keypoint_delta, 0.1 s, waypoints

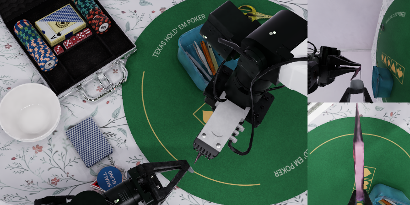R 160 737 264, -13 99 -11, -84 -5 54, 9. L 85 742 173, 86 0 51, 0 100 0, 17. Camera 879, 5 93 36, 100 -5 0

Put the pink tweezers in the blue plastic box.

R501481486486499506494497502 L500500501500495498500504498
